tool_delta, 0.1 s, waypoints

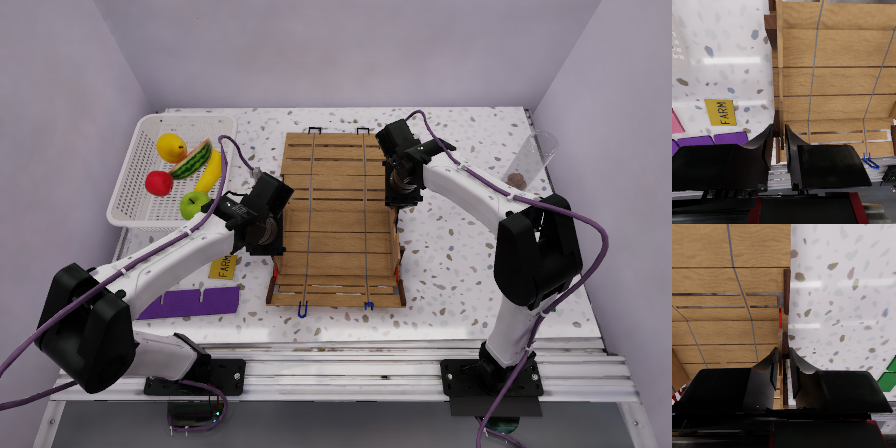R 142 754 489, 2 90 43, 100 -1 -2, 17. L -141 759 375, 3 89 45, 100 -3 -1, 17. Camera 850, 0 87 50, 100 0 0

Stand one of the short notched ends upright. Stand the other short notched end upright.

R500499499500501499523 L498500498502499500523
